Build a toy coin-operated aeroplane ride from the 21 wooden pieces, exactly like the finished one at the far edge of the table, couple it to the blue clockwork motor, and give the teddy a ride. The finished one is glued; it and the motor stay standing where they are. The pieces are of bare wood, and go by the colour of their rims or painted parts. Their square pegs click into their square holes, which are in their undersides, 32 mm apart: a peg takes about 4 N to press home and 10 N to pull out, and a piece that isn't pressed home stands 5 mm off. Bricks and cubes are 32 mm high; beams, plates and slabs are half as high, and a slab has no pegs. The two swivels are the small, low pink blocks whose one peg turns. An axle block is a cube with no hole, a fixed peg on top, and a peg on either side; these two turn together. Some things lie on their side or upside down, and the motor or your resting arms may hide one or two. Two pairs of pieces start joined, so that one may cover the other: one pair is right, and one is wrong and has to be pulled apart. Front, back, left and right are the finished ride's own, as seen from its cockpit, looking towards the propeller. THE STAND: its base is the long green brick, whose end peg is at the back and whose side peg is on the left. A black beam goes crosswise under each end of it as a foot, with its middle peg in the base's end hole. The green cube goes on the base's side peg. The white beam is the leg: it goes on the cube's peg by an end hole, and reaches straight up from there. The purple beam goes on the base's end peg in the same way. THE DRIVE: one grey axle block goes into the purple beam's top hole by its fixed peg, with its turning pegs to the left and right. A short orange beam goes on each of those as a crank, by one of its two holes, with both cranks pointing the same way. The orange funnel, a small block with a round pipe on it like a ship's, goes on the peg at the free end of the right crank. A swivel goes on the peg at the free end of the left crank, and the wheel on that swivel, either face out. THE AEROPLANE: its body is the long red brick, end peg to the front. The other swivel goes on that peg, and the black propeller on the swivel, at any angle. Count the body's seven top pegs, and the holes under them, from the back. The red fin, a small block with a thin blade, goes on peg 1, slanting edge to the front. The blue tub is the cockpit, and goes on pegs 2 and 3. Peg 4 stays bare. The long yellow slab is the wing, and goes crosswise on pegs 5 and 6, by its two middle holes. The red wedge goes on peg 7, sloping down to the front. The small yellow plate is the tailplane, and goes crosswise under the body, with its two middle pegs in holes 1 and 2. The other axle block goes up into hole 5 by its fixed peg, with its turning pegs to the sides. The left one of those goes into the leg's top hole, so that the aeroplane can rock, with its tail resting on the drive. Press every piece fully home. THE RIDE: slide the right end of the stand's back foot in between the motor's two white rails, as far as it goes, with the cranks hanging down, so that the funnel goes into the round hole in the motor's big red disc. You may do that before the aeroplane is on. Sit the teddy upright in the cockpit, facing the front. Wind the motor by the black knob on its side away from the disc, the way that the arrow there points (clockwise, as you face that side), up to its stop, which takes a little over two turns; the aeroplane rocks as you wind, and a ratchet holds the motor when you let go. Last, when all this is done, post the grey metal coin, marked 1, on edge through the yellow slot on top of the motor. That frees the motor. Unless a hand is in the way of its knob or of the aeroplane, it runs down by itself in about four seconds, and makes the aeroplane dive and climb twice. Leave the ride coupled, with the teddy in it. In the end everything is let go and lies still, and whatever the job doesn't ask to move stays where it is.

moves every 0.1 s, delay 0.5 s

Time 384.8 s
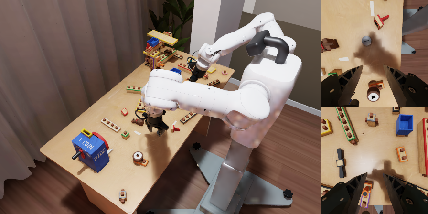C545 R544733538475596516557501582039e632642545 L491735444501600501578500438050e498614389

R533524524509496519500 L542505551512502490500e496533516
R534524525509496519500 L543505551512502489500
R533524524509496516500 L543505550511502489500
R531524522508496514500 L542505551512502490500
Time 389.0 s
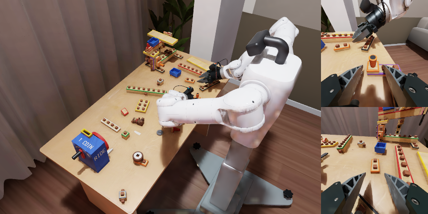C545 R558744564420552531538502593048e655645537 L552746522560550562572500430050e506667418

L501502498499500500470
L501501499500500500470
L501501499500500500470
hold
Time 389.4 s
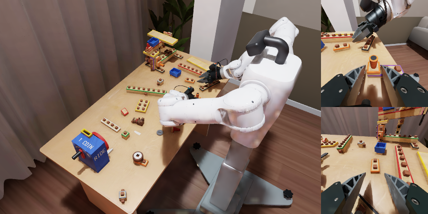C545 R558744564420552531538502593048e655645537 L552747523560550563572501431034e507667419

hold
hold
hold
L499490499
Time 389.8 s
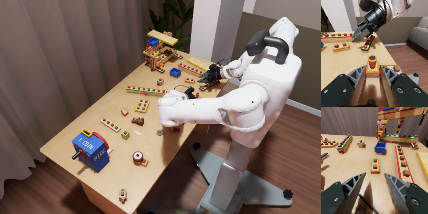C545 R558744564420552531538502593048e655645537 L553747523560550562572500430031e507667419

L498479499
L481477491501496500490
L464480482502492500490
L450489471501490500490
L447493467501489500490
L444496465501488500490e492497449
L444497465501488500490e496499450
L444496465501487500490
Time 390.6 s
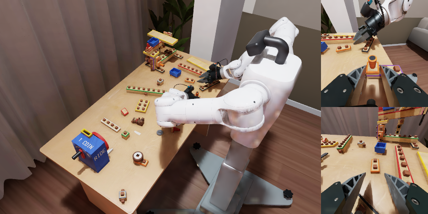C545 R558744564420552531538502593048e655645537 L549742519558551564574500432031e503663413

L445496465501488500490
L445496466501488500490
L444496465501488500490
L444499465501488500490e507500468
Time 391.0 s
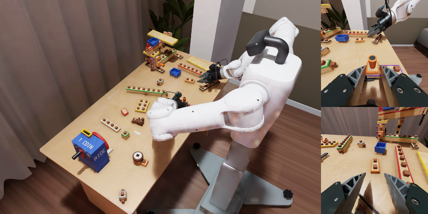C545 R558744564420552531538502593048e655645537 L528741505548551572583500444031e498660395

L445503467500488500490e508503473
L457511475501490500490
L468517483501491501490
L484520491500495500490
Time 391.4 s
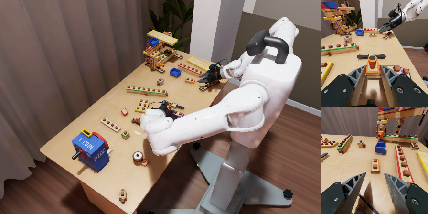C545 R558744564420552531538502593048e655645537 L508741490536550579591500458031e498658380

L492519498
L496513501
L497513498
L500500500500500500490
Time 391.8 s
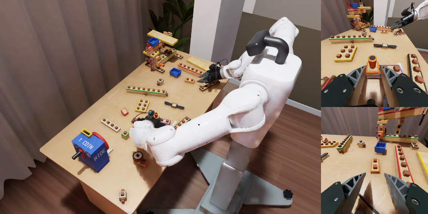C545 R558744564420552531538502593048e655645537 L490743478526550583596500471031e500659371

L500500500
L497500500
L498497501
L498497501
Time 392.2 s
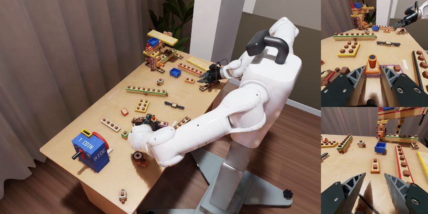C545 R558744564420552531538502593048e655645537 L487747477523548585596500473031e501662372

L495505500499499501490
L492512499498498502490
L493510498498498501520
L500500500500500500520
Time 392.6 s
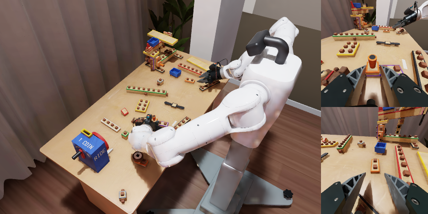C545 R558744564420552531538502593048e655645537 L487748477523548585596500473031e501662372

L500500500500500500516
hold
L496499501
R490499487499499497500 L492498494500499501500
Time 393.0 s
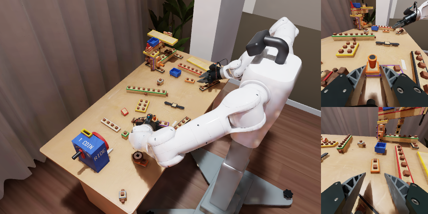C545 R558744564420552531538502593048e655645537 L488747477524548584596500473031e501661372

R480499474498499494500 L487498486500497502500
R465494460497498492500 L482488480
R458493452497497491500 L482478478
R452491447497496491500 L474467488
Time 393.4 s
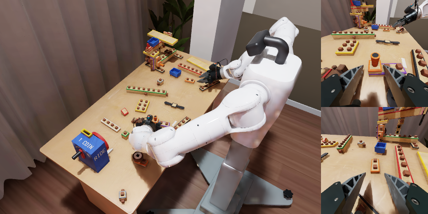C545 R558744564420552531538502593048e654645537 L488749476523549584596499473048e501662372

R453492446497497490500 L467461498
R452491445496497491500 L467462506
R452492444496496491500e452522505 L470469506
R452492445497496490500e448525501 L478477505
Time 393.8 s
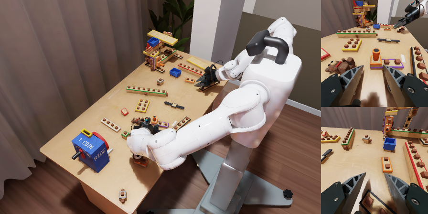C545 R553746555426561529537501593048e653645538 L485748471521550584597500475048e501660369

R454494444496496490500 L482480505
R454495444496496490500 L490487504
R453493447497497490500 L494492503
R452492446497497491500 L497496502
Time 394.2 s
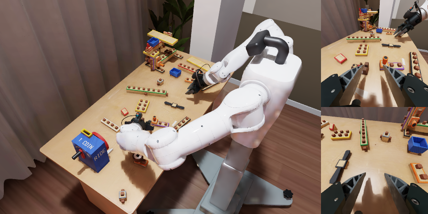C545 R537744534437574524535500594048e638650543 L475736468521550584597500475048e501655365

R452492446497497491500e436517471 L497496502
R454493447497497490500e439516464 L498496502
R456495446496498490500 L498496502
R463496455497498492500 L499496502
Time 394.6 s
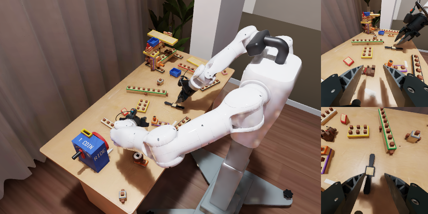C545 R519743510452586516531499595048e612659541 L469730469521550584597501476048e500653366

R468495464498498494500 L499498501
R477496475498499495500 Le502504499
R481496480499500496500
R489497491
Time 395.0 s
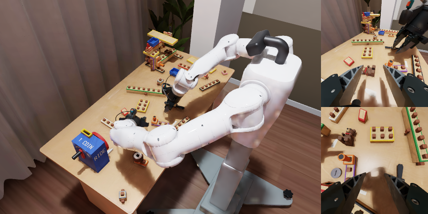C545 R504741493463592512528499596048e590664531 L469730469521550584597501476048e500653366

R495497497
R499499502
R499499503
R499499502
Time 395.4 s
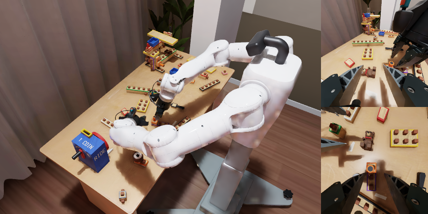C545 R491741476474596506525500597048e573665518 L468729470521549585597501476048e500653366

R499499502
R499499502
hold
hold
hold
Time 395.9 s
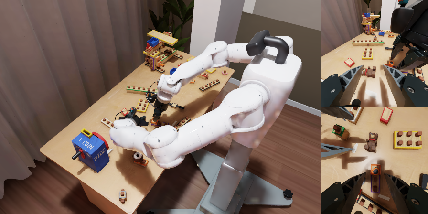C545 R490740474475597506525500597048e570664515 L468729469521549585597501476048e500653366

hold
R511497514500500501500 L503505497496493500500
R522493527501500502500 L505510495493485500500
R533490543501501504500 L513512493491481499500
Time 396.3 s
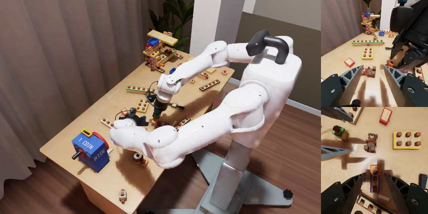C545 R489740475475597507525500597048e571664516 L468729469521549585597501476048e501653365

R540488550501500505500 L515514491489478498500
R544488555501501505500 L517514492489479498500
R544487555501501505500 L517514493490481498500
R538489547501501504500 L515511495493485498500
R532491540501501503500 L512508496494488499500
R523493528e538497510 L507504498497494499500
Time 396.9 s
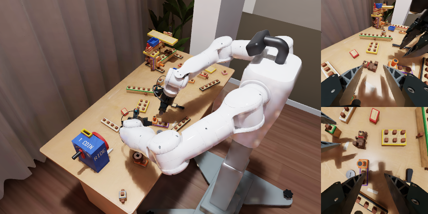C545 R499737486472596508525500597048e581663526 L468733467500559581600500500048e503651359

R518495522500500502500e531499506 L506500502
R510498509 L502500502
R506501503
hold
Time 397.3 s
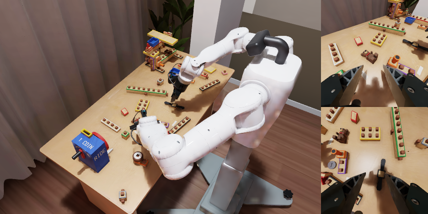C545 R514733506466593509525500597048e603658539 L472739463480570569596500527048e505651355

R501501498
R500501498
R500500498
hold
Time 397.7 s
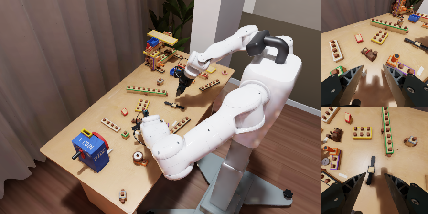C545 R520731513464593510526500597048e613657542 L474740463479571567595500530048e505651355

hold
R490502485500500499500 L487492493494495497500
R479504472500500497500 L474485485489491495500
R467506456499500496500 L464476486488489496500
R460507449499500496500 L464478483488488495500
R458507443499499496500 L471480489491491496500
R458507443499499496500 L476484491492493497500
R464506451499499497500 L487491496496497499500
R470505460499499497500 L494495501
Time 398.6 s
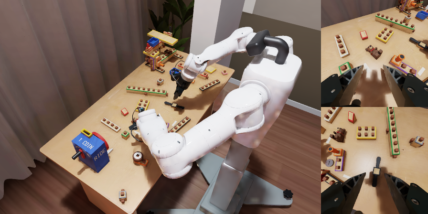C545 R517731508466593509526500597048e608659541 L470738460479577560593498536048e504649355

R478504472
R483502478500500498500
R492502488
R497500496
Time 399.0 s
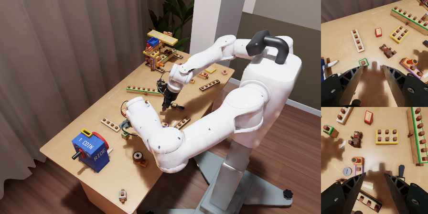C545 R501734488471595508526500596048e584664528 L459731454478587543587498549048e502646358

Re498495500
R500500502
R499500502
hold
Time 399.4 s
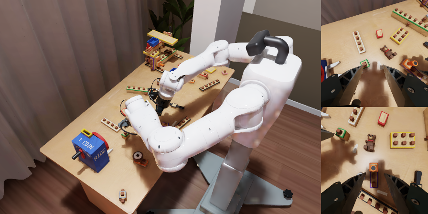C545 R491736474474596506526501597048e572665517 L458730454477587543587499549048e502646359

hold
hold
hold
R499507500
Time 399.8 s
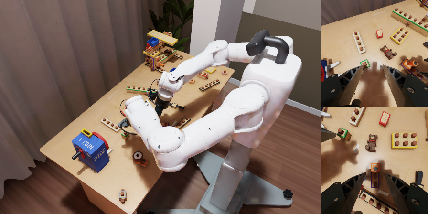C545 R491736474475597506526500597048e571664516 L458730454477587543587499549048e502646359

R498514499
R498519500500499500500
R498520500
R498520501
R498519500
R498516500
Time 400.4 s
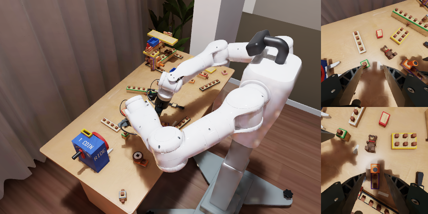C545 R490737474475596507526500597048e571664516 L458730454477587543587499549048e502646359

R498513500
R499507500
R501504499
R501502499500499500460
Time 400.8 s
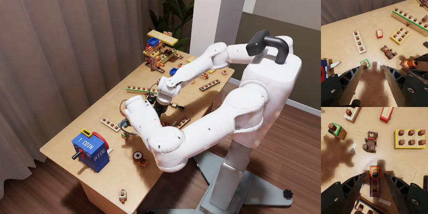C545 R489745475474596506525500597048e570666514 L458730454477587543587499549048e502646359

R501501499500499500460
R501501500500500500465
R501501500500500500470
R501501499500500500470
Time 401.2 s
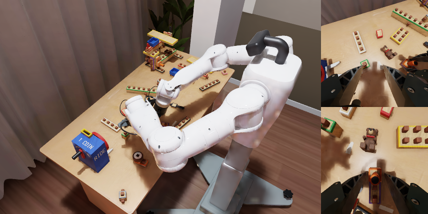C545 R488749475474596507525500597048e570668512 L458730454477587543587499549048e502646359

R501501500500500500470
R500501500
hold
hold
